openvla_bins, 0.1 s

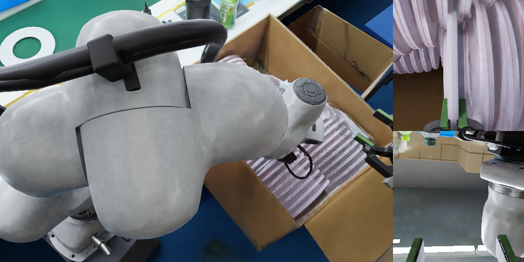R 383 -13 675, -73 -62 29, -68 71 -18, 71. L 220 67 900, -1 43 91, 60 72 -33, 10. Camera 863, 0 -42 -91

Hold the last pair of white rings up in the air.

128 128 128 128 128 128 201 128 128 128 127 128 128 0
